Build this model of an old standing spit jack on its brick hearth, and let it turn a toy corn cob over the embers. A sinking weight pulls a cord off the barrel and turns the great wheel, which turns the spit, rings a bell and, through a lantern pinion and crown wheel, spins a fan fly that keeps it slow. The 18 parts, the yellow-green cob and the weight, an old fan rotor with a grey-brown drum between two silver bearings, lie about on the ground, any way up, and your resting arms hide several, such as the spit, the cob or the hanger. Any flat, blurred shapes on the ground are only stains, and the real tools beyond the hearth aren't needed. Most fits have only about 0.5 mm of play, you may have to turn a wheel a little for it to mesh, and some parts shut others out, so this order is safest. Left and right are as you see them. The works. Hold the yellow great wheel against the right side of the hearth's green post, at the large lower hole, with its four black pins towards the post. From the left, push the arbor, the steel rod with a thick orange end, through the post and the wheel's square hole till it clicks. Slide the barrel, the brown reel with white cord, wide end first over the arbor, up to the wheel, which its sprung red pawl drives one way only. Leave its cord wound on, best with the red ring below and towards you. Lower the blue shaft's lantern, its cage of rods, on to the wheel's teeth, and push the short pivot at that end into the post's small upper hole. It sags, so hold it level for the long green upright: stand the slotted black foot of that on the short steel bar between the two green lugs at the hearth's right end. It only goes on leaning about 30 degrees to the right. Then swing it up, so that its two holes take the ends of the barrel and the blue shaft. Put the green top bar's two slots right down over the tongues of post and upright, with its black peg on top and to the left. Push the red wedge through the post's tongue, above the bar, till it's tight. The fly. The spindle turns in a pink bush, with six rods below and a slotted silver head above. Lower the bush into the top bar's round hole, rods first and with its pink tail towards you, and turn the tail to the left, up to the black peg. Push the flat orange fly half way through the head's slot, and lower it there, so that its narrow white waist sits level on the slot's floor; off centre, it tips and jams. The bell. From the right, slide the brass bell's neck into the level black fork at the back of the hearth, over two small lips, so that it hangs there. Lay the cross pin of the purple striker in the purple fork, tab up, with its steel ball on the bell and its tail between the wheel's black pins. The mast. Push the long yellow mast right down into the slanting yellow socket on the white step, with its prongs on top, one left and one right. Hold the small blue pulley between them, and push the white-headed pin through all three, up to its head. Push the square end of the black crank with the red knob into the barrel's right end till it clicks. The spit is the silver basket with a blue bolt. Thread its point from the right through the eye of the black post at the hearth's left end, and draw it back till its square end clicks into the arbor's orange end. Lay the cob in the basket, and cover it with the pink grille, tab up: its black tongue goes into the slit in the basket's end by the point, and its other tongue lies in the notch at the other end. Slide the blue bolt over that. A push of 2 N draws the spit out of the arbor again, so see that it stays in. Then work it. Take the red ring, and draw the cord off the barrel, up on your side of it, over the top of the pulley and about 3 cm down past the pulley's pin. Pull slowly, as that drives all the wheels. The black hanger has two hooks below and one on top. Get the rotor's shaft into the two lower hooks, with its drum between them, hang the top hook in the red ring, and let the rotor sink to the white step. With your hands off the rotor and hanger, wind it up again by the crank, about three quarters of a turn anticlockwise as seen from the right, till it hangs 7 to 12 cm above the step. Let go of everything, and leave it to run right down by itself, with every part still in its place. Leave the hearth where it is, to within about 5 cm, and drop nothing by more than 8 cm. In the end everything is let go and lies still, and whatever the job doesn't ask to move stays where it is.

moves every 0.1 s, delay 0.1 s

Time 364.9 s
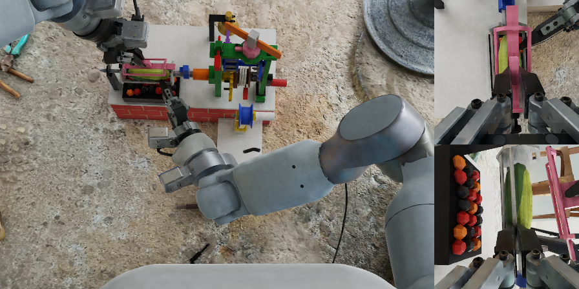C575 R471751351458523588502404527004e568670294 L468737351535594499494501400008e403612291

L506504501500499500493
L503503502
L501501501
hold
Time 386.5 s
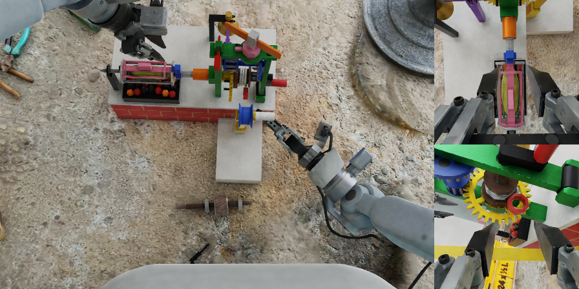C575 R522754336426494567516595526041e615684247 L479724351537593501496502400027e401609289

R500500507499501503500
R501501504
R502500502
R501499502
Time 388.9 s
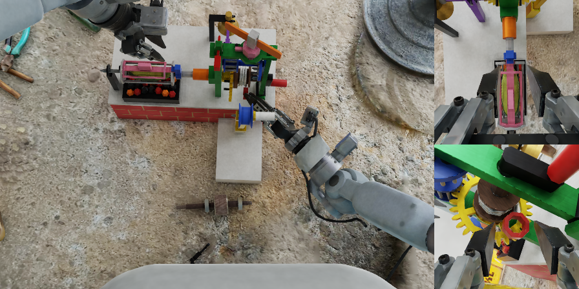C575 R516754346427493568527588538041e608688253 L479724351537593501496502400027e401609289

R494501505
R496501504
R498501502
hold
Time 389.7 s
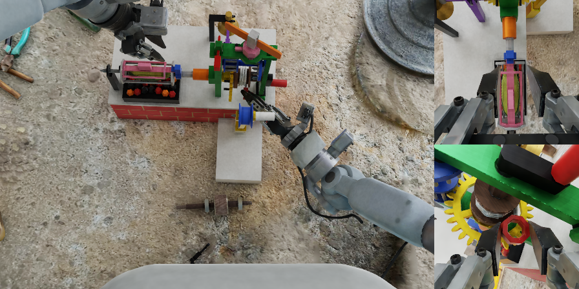C575 R514755347427493568527588538029e607688253 L479724351537593501496502400027e401609289

R500500500500500500472
R500500500500500500472
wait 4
R499501498499500501490
R499501496497500503490
R499501494496499504490
R499501493496499504490
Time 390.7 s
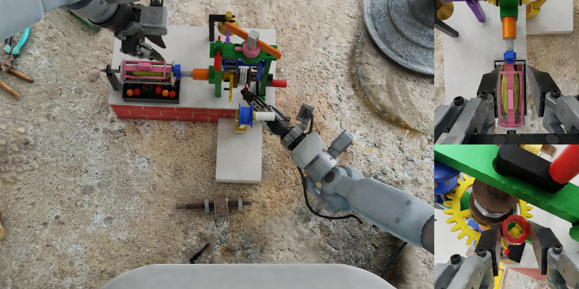C575 R514755347427493568525590535029e607688253 L479724351537593501496502400027e401609289

R498500494497500504490
R498500493496500504490
R498501492496499504490
R498501492496499504490
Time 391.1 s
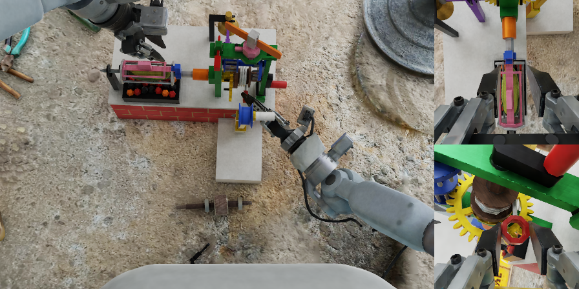C575 R514755345427493568520593531028e607688252 L479724351537593501496502400027e401609289

R498500493496499504490
R497500492497499504490
R497499492497498503490
R497499492498497503490
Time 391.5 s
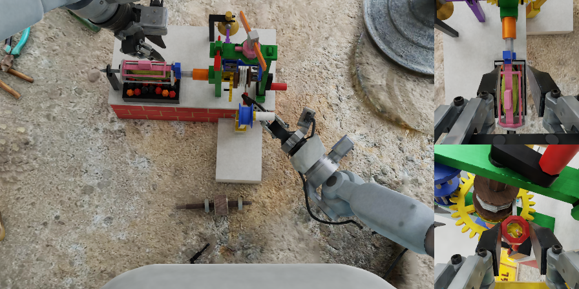C575 R514754344427492567515595527028e608688251 L479724351537593501496502400027e401609289

R497497492498497502490
R497497493499497501490
R496496494499497501490
R496496494499497500490
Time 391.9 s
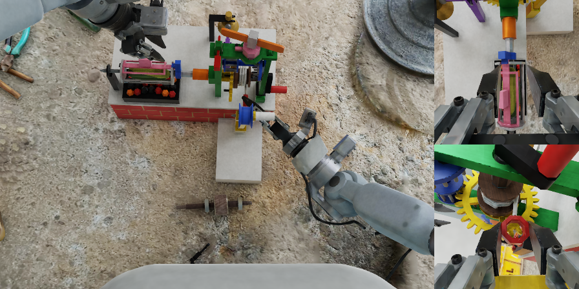C575 R514753342425493566513596525028e610686251 L479724351537593501496502400027e401609289

R496496494500496500490
R496495494500496501490
R496495494500496501490
R496495494500496500490
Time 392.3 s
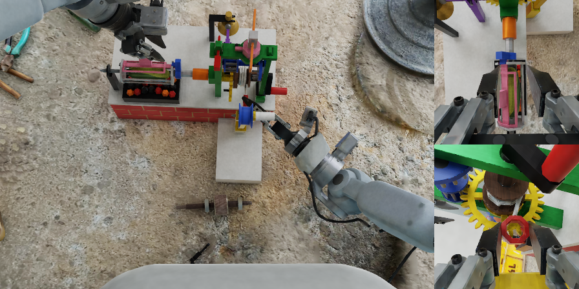C575 R514751341423493563512596526027e611685252 L479724351537593501496502400027e401609289

R496495494500496500490
R496495494500497500490
R496495494500497500490
R496495494500496500490
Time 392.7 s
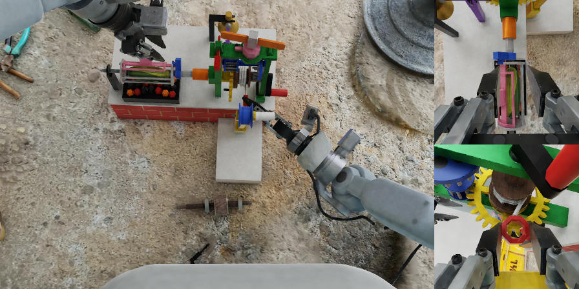C575 R514749341421493561512596526027e613684252 L479724351537593501496502400027e401609289

R496496494500496500490
R496495494500496501490
R496495494500496501490
R496494494500496500490
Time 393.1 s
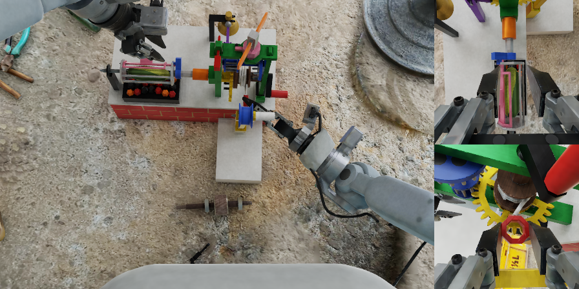C575 R514748340419493558510596526027e614682253 L479724351537593501496502400027e401609289

R496494494500496500490
R496494494500496501490e502499498
R496494494501496501490e501500497
R496494494501497501490
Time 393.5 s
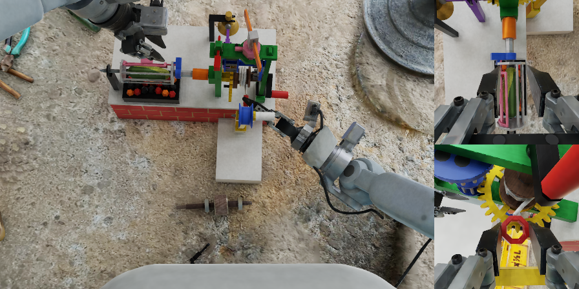C575 R514746339416493554510596527027e615681253 L479724351537593501496502400027e401609289

R496495494500497501490
R496494494500496501490
R496493495500496501490
R496492495500496501490
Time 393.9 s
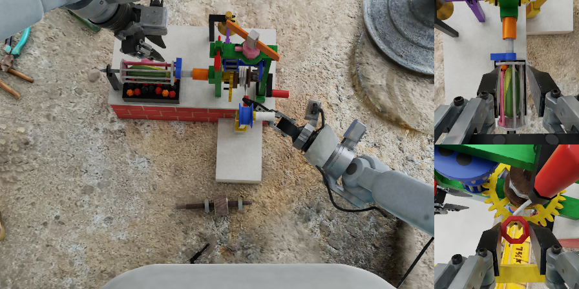C575 R514745338415493552509596527027e616680253 L479724351537593501496502400027e401609289

R496493494500496500490
R496493494501496500490
R495493494501496501490
R495493495500496501490
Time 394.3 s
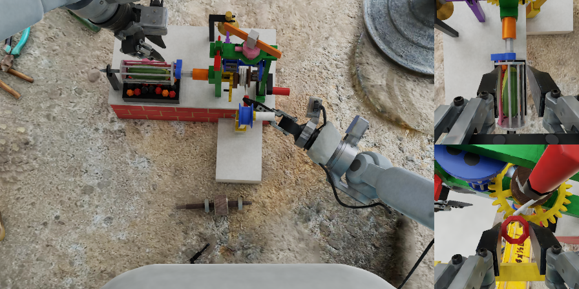C575 R514743337413494548508596527027e617678254 L479724351537593501496502400027e401609289

R496493495500496501490
R496492495501495501490
R496492495501495501490
R496492496501495501490
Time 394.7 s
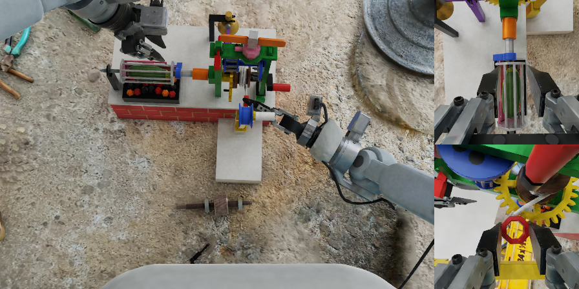C575 R514741337410493544507596528027e618677255 L479724351537593501496502400027e401609289

R496492496500495501490
R496492496500495501490
R496493497501496501490
R496495497
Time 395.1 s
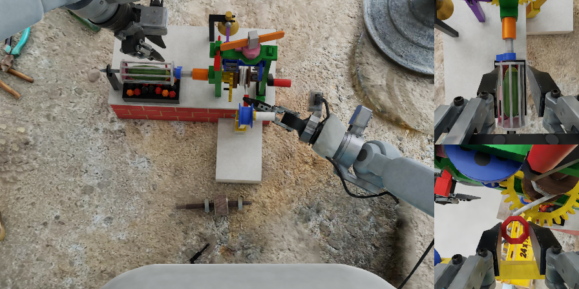C575 R514740336409493540505596528027e618676256 L479724351537593501496502400027e401609289

R496497497
R496498497
R496498497
R496498498
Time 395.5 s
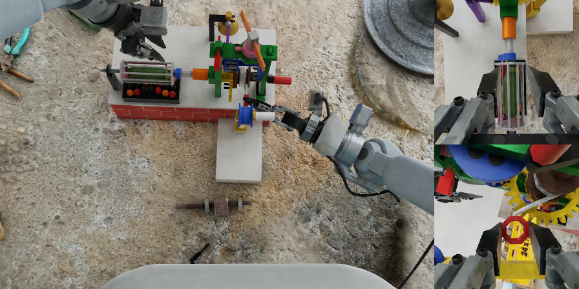C575 R514740336409493540505596528027e618676256 L479724351537593501496502400027e401609289

R497498498
R497498498
R497499499
R497499499
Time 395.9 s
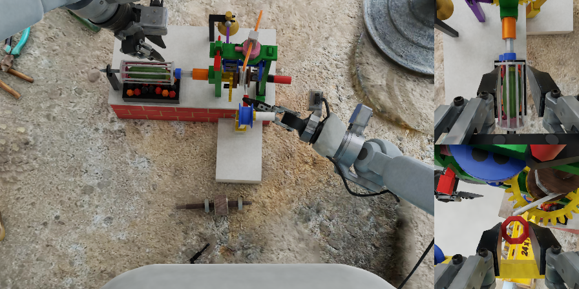C575 R513739336408493539505596528027e618676257 L479724351537593501496502400027e401609289

R497499499
R497497498500498500490
R497495498500497500490
R497493498500496500490
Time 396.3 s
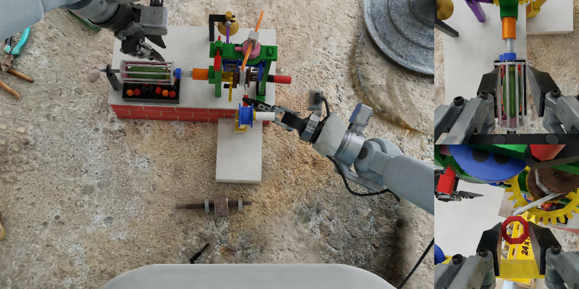C575 R513739336408494538505596528027e618675257 L479724351537593501496502400027e401609289

R497493498500495501490
R497492498500495501490
R497492499501496501490
R497492499501496501490
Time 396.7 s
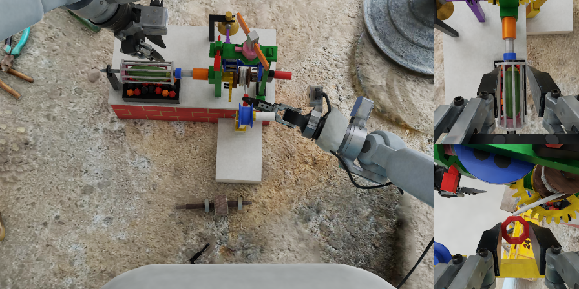C575 R513737335406494533503596528027e618674259 L479724351537593501496502400027e401609289

R497492498500495501490
R497491499500495501490
R498491500501496501490
R497492500501496501490
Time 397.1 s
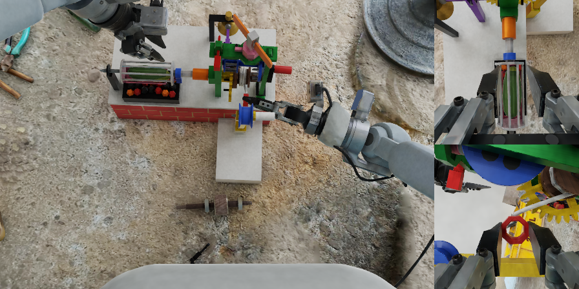C575 R513735335404493527501596528027e618673261 L479724351537593501496502400027e401609289

R497492499501496500490
R498492500500496500490
R498492499500497501490
R498491500
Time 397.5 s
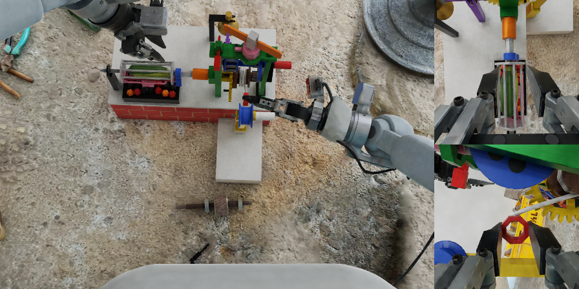C575 R513734335403494523501596528027e618672262 L479724351537593501496502400027e401609289

R498491499501498501490
R498491499
R498490500500498501490
R498491500
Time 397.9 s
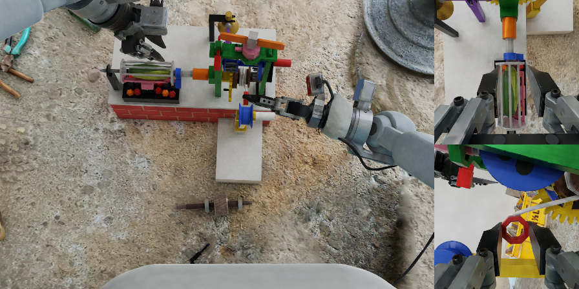C575 R513732334402494521500596528027e619671263 L479724351537593501496502400027e401609289

R498490500
R498491500
R498491500501499501490
R498490501
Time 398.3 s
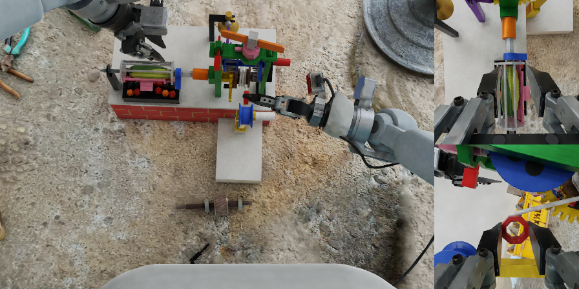C575 R513730334402494520500596528027e620670263 L479724351537593501496502400027e401609289

R498490500
R498490500
R498490501
R498490502
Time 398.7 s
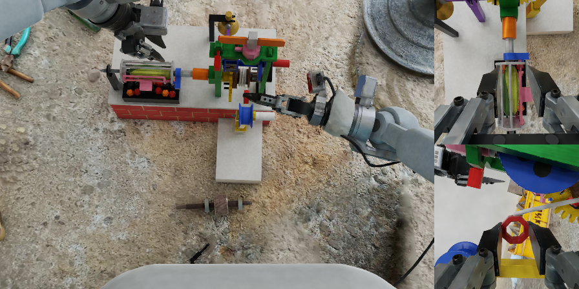C575 R513729334402494519500596528027e621669263 L479724351537593501496502400027e401609289

R498490502
R498489502
R498489502
R498488502
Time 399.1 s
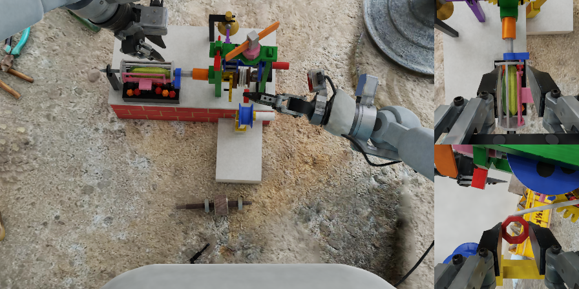C575 R513727334402494519500596528027e622668262 L479724351537593501496502400027e401609289

R498488502
R498488502
R498488502
R498488503
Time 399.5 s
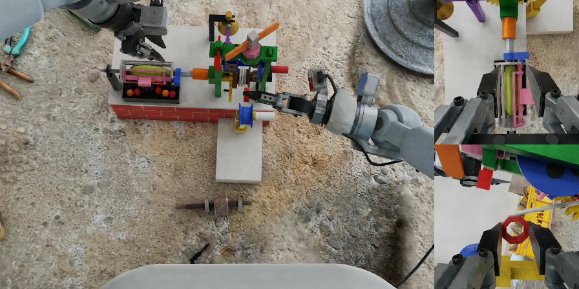C575 R513725333402494519500596528027e623667262 L479724351537593501496502400027e401609289

R498488503
R498488503
R498488502
R498488502e502501496
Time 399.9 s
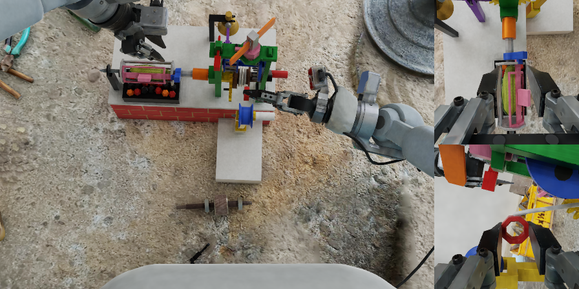C575 R513723333402494519500596528027e624666261 L479724351537593501496502400027e401609289

R498488502e502501496
R498488502
R498488501
R498488501
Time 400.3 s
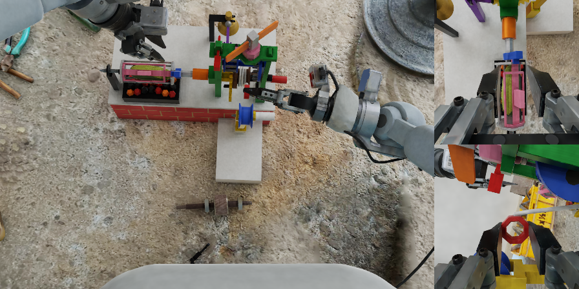C575 R513722333402494519500596528027e624666260 L479724351537593501496502400027e401609289

R498488502
R498487502
R498487502
R498489503
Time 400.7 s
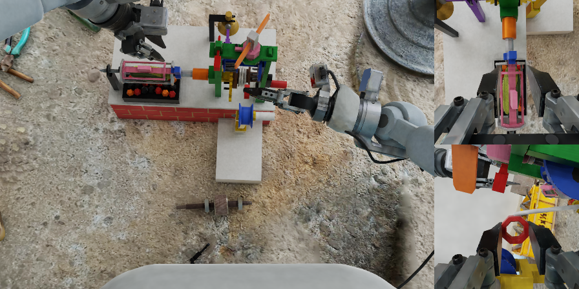C575 R513720333402494519500596528027e625665260 L479724351537593501496502400027e401609289

R498491503
R498492502
R498493502
R498494502
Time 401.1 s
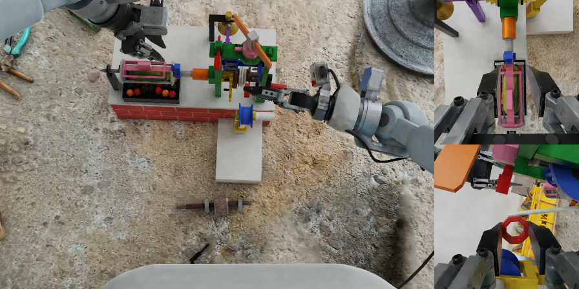C575 R513719333402494519500596528026e625664260 L479724351537593501496502400027e401609289

R498494502
R498494502
R498494502
R498494502
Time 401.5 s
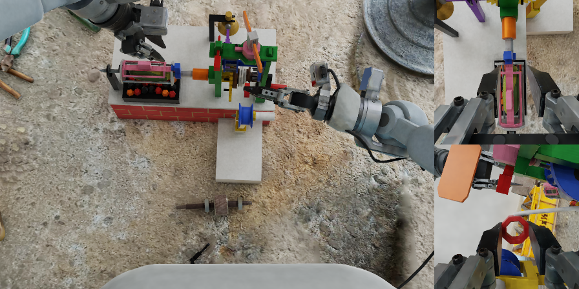C575 R513719333402494519500596528026e626664260 L479724351537593501496502400027e401609289

R498494502
R499492502
R499490502
R500489502
